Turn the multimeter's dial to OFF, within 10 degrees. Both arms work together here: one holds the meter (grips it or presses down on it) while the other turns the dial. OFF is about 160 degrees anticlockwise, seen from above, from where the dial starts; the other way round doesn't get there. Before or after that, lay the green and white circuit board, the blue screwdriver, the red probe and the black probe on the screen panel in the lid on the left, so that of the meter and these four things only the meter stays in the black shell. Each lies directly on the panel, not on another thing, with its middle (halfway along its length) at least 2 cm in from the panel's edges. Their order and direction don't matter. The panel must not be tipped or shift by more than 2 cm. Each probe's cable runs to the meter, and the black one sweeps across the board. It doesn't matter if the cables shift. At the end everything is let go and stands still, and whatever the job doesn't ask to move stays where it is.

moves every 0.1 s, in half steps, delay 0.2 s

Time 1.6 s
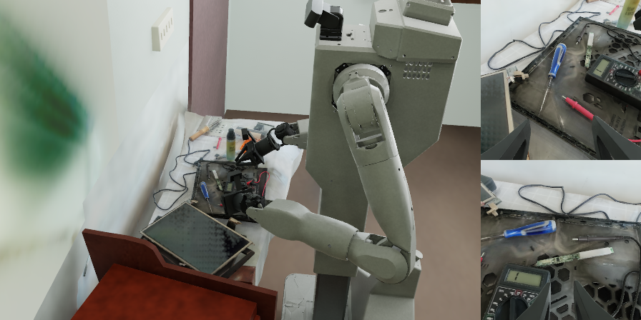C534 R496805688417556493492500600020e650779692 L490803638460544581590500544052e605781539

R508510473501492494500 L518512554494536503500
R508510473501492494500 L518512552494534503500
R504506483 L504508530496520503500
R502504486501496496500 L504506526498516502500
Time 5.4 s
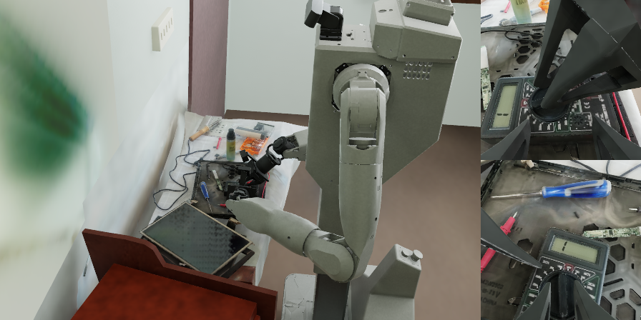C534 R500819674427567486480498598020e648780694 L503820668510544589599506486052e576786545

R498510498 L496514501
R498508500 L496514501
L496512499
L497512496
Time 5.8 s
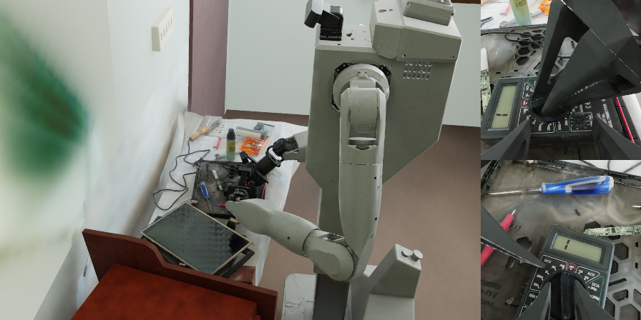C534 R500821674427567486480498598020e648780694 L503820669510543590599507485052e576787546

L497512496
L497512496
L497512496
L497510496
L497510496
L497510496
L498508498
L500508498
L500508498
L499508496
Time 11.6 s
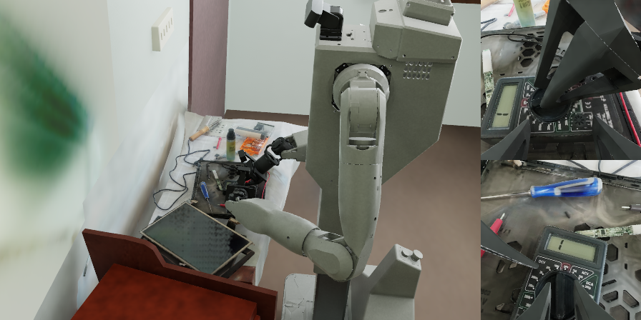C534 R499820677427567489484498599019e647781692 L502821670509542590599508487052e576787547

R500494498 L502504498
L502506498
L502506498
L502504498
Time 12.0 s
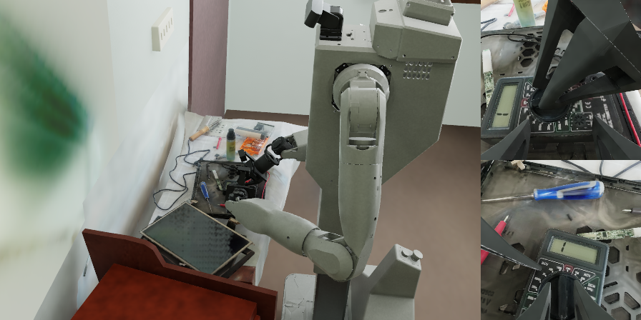C534 R498820676426567488483498599019e647781693 L502821670509542590599508487052e576787547

L501504496
R500506500 L501504496
R500512500 L502504498
R500512500 L502504498
R502516500 L502506498
R500516500 L502504498
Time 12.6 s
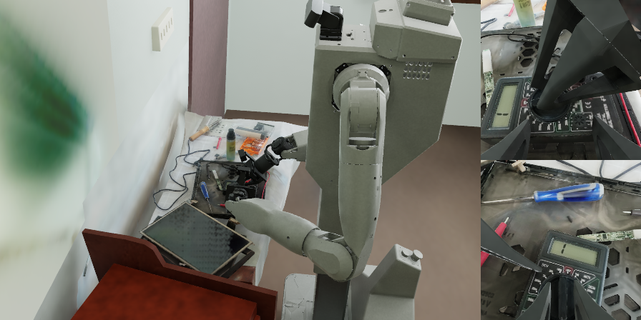C534 R498820676426566488483498598019e647781693 L502821670509542590599508487052e576787547

R500512500 L502504498
R502510502 L501506496
R502508502 L501506496
R502508500 L502504498
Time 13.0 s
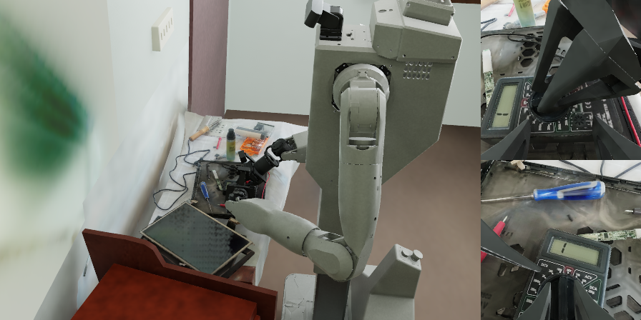C534 R498821676425565488483498598019e647781693 L502821670509542590599508487052e576787547

R502508500 L502504498
R502508502 L502506498
R502508500 L502506498
R502508500 L502504498
R502508502 L502504498
R502506500 L501506496
R502506500 L502504498
R502506502 L502504498
R502506500 L502506498
R502506500489500495486 L502504498
R500506502477498493486 L501504496
R502506502483498494494 L502504498
R502506500 L502506498
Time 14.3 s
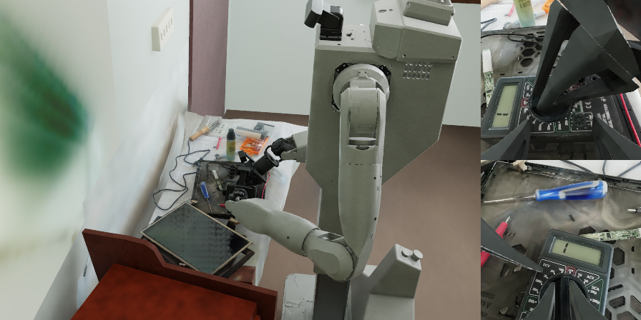C534 R498821676426565484482504598010e647781693 L502821670509542590599508487052e576787547

R502506500 L502506498
R502504500 L502504498
R502504500 L502504498
R502504500 L502506498
R502504500 L502506498
R502504500 L502504498
R502504500 L502504498
R502504500 L501506496
R502504500 L502504498
R502504500 L502504498
R502504500 L502504498
R502504500 L502504498
R502504500 L502504498
R502504498502492500500 L502504498
R502504498502482500500 L502504498
R504504497502468498500 L501506496
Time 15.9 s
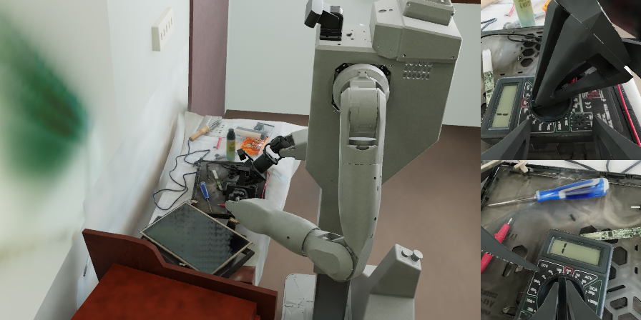C534 R498821676427565480481509598007e646781693 L502821670509542590599508487052e576787547

R506506499504460497500 L502504498
R506506499504460497500 L502504498
R504504499504460497500 L502504498
R500504500504460499500 L502504498
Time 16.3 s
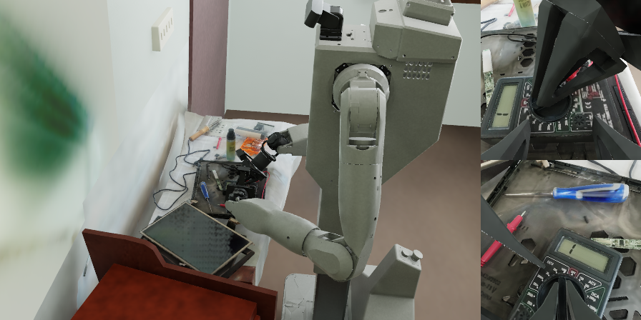C534 R498821676433566466461507592007e642781710 L502821670509542590599508487052e576787547

R502504500504460499500 L502506498
R502504500504460499500 L502506498
R502504502506460499500 L502504498
R502504502504460499500 L502504498
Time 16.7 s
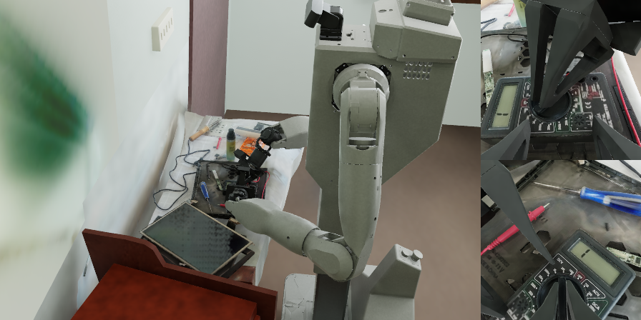C534 R498821675445567450437506577007e633778729 L502821670509542590599508487052e576787547

R500504500504460499500 L502504498
R500504502504460499500 L502506498
R500504502506460501500 L502504498
R500504502506462501500 L502504498
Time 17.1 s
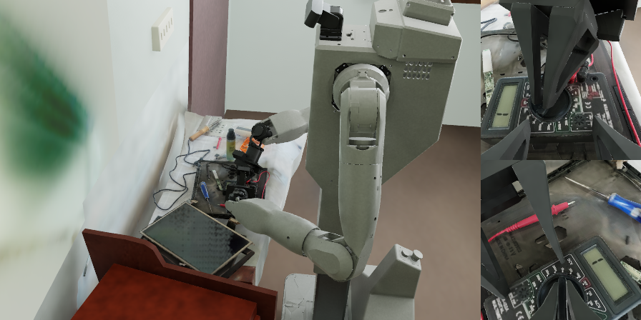C534 R499821675462568437417506556007e622774744 L502821670509542590599508487052e576787547

R500504502506462501500 L502504498
R500504502506462501500 L502506498
R501504504506460501500 L502506498
R501504504504460501500 L502504498
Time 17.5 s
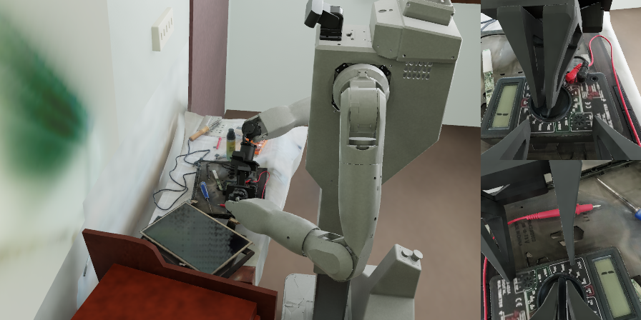C534 R499821674481569430405505531007e610771753 L502821670509542590599508487052e576787547

R498504502504462501500 L502504498
R498504500504462501500 L502504498
R498504502507462503500 L502504498
R498504500507462503500 L502504498
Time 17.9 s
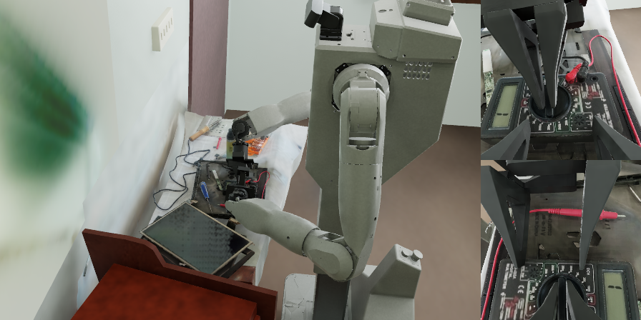C534 R500821674501569428400505503007e598769757 L502821670509542590599508487052e576787547

R498504502505460503500 L502504498
R499504504507460503500 L502506498
R499504504507460503500 L502506498
R498504502507460503500 L502504498
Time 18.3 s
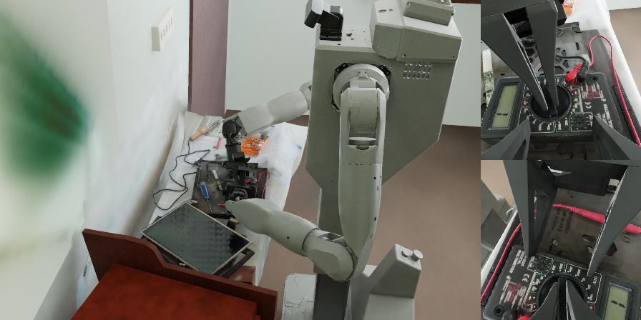C534 R501821674520571432403505476007e587769757 L502821670509542590599508487052e576787547

R499504504506460501500 L502504498
R497504505505460503500e436482503 L502506498
R498506502505460503500e432474508 L502504498
R496504503505460503500 L502504498
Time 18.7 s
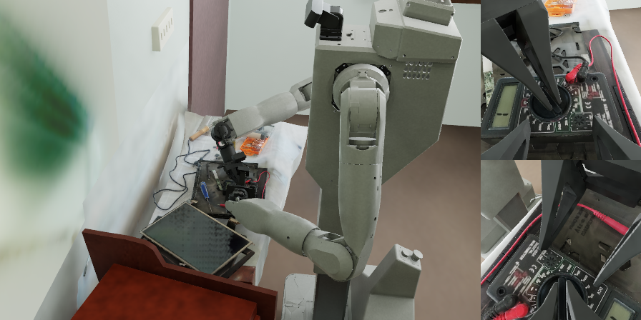C534 R501821674538572442413506450007e576768755 L502821670509542590599508487052e576787547

R497504507505458503500 L502506498
R497506505505458503500e437476497 L502506498
R496506503505460503500e434468501 L502504498
R496504503505458503500e435468499 L502504498
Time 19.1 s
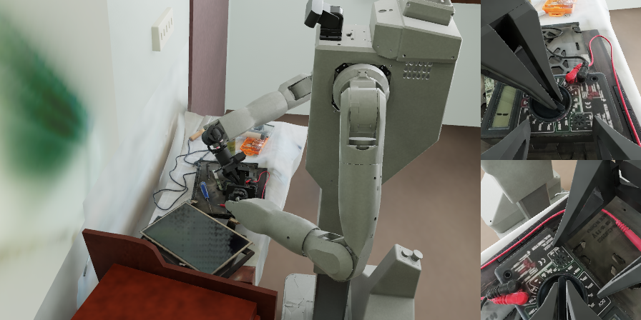C534 R502821675553572455430507429007e565765754 L502821670509542590599508487052e576787547

R495504505505456505500 L502504498
R495504505505458505500 L502504498
R496506503505460503500e426448503 L502504498
R494504503503460504500e418436506 L502506498
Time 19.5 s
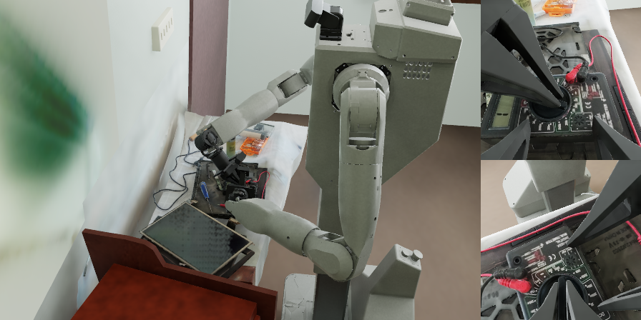C534 R502821675563573473453508412007e553760754 L502821670509542590599508487052e576787547

R495504505503458504500e417434500 L502504498
R495504505503458504500e424440495 L502504498
R495504505503462506500e432448490 L502504498
R494504503503476504500e458468492 L502506498
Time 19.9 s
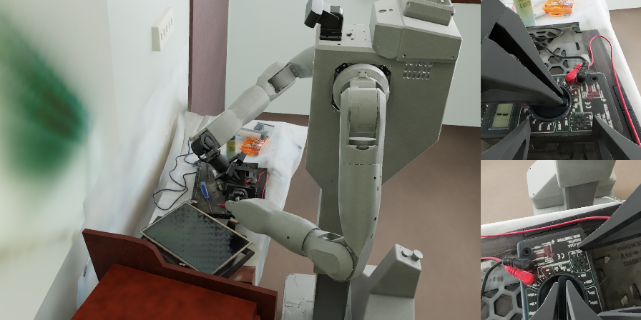C534 R502821676567573486470509405007e543752754 L502821670509542590599508487052e576787547

R494504501503488504500 L502504498
R496506501 L502504498
R496506501 L502506498
R496506501 L502504498
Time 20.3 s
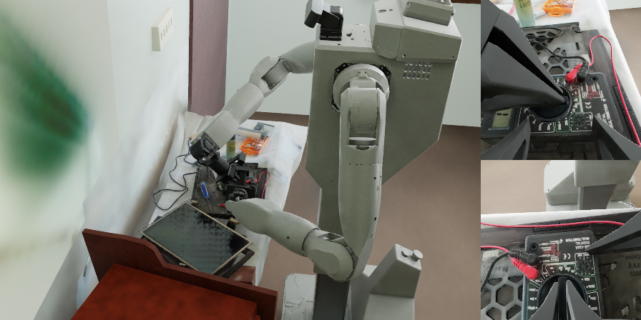C534 R503821676568573497485511402007e534746753 L502821670509542590599508487052e576787547

R498506500 L502504498
R498506502 L502506498
R498506500 L502504498
R496506501 L502504498
R496506501 L502504498
R498506500 L502504498
R498506500 L502506498
R496506501 L502504498
R496506501499498504522 L502504498
R498506500499498504522 L502504498
R499506506503496504514 L502506498
R501504504 L502506498
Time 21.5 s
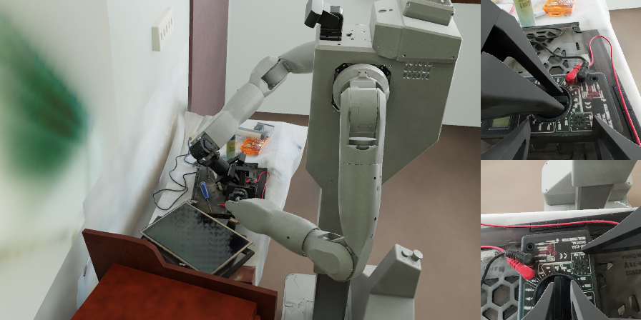C534 R502821675568573496484510402019e534746753 L502821670509542590599508487052e576787547

R500504502 L502504498
R500504502 L502504498
R500504502 L502504498
R499490504 L499484490498504498500
R497474507501502504500 L497464482496508499500
R493464509499510504500e490452532 L493456479492522501500
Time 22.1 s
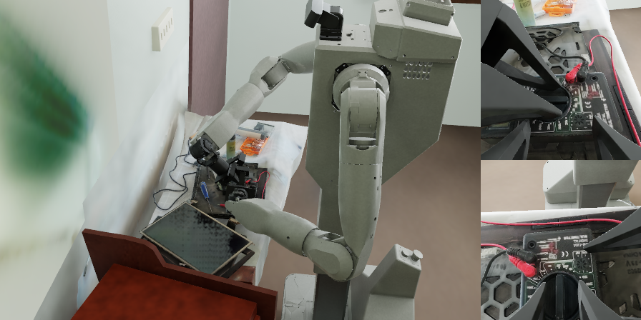C534 R502821676568574497485510402027e534745753 L502820670509543590599507486052e575787546

R488462516499518504500e492440542 L484446484495530507500
R473460524499526508500 L469438496495534511500
R467466525499528510500 L467444499495536511500
R479480523499528508500 L476452501495538511500
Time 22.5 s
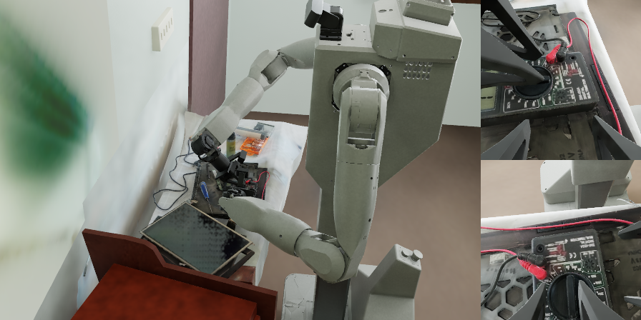C534 R501818678565575493476511404027e534740758 L503820663524552582596503470052e568784543

R485490520499528506500e521476533 L478460501495536511500
R491496520499526506500e521478531 L478464503495538511500
R485494522501526506500 L480466503495538511500
R480488519501528506500 L476464503498538512500
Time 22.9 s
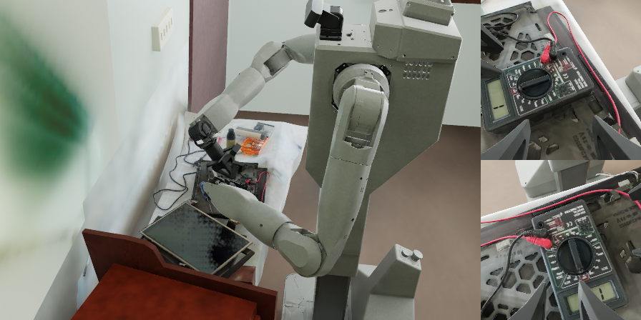C534 R495816683558579480455510411027e537735764 L500816661541561568585503447052e552782544

R479488519501528508500 L480466505500538512500
R483494521501528508500 L483468508498538512500
R485494520501528506500 L487470510498540512500e417462512
R485494520501526506500 L485470510500540514500e412454508
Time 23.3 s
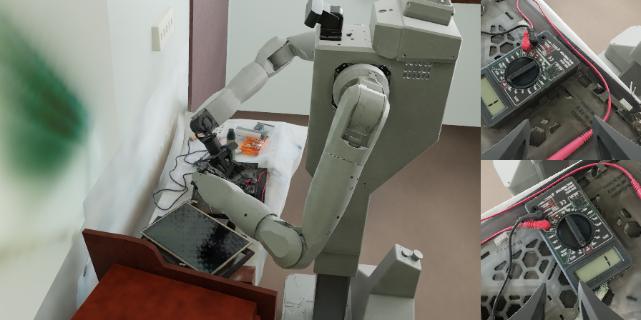C534 R490815688548583471438509422027e542732769 L497816658552569550568502427052e538777547

R486494518503526506500 L482470503500542514500e414452508
R486496516503528504500 L475470497498542514500
R484496516503528506500 L476470501500540514500
R484496516503526506500 L485474508502538514500e433454514
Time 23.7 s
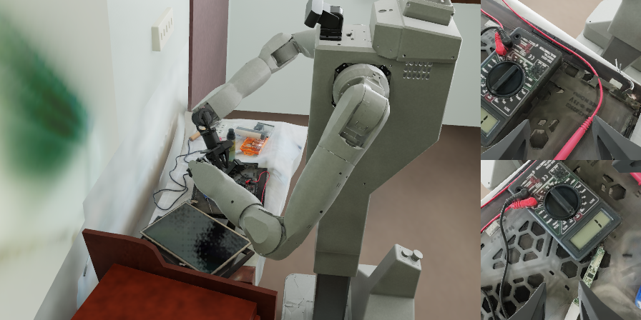C534 R485815693537586465423508437027e546730773 L497816657558576531546501411052e525771550

R486496516503526504500e528504514 L496480513502540514500e431448510
R486498514501526504500e528508510 L491478507502544514500e433446512
R490504512501526504500 L477470505504542516500
R496510513502522502500 L479470507506540515500
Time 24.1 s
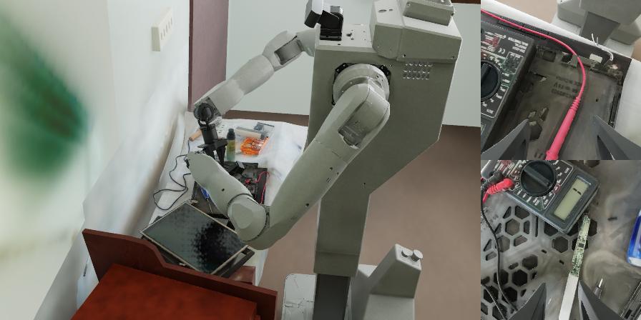C534 R480815698528588462413507452027e550730775 L496818654557581514526498403052e516765552

R495508509502520502500 L493482509506540515500e451454513
R496510503500514502500 L506492511506536511500e451450509
R498508498498508500500 L497486510505530509500e452450507
R501510496498504500500 L486472514507522507500
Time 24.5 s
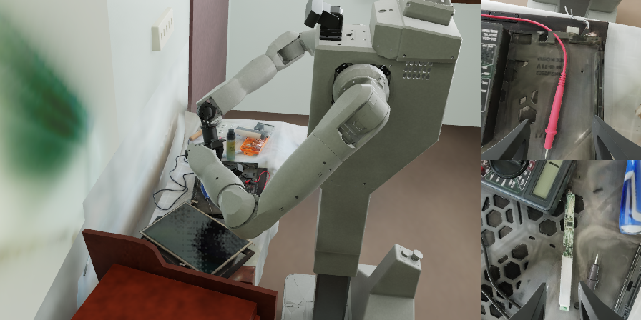C534 R477818702518591461405505469027e554731777 L492819651549587497498497400052e507757554

R501506492 L492472517508514503500
R503500490 L506486515506514501500e468462505
R503496490 L514498512506516501500e464456505
R503494490 L502492514507516503500
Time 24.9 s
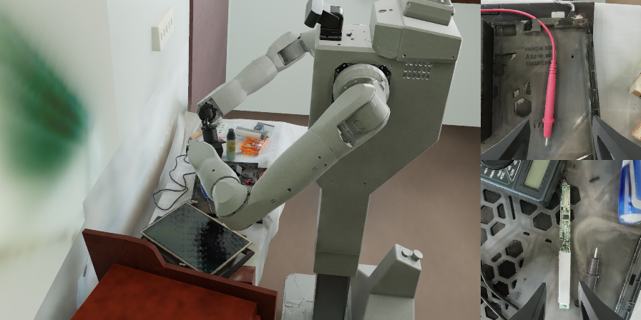C534 R476820703516591461404505472027e554731777 L489818651543590492488497401052e501751554

R505494489 L493478519508512501500
R505494489 L505480520508508499500e483478508
R503496492 L513484518506506497500e487482506
R501498492 L512482514506506497500
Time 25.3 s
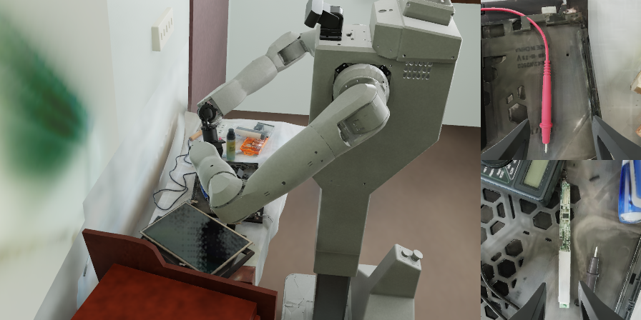C534 R476820703516591461404505472027e554731777 L488820650540591490482497402052e497746555

R501498496 L511478519507504495500
L510480517505506495500
L510488511504504497500
L507494507
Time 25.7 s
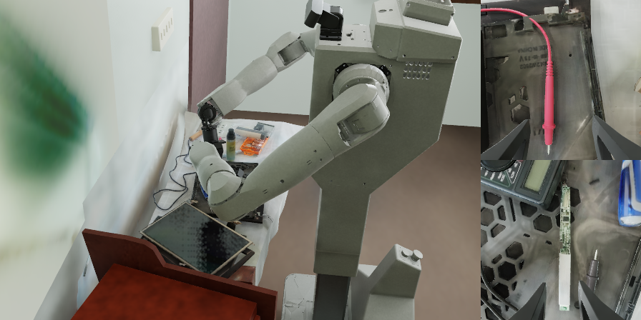C534 R477820702516591461404505472027e554731777 L489820651541591491481498402052e496745555

L505496503
L502498502
hold
hold
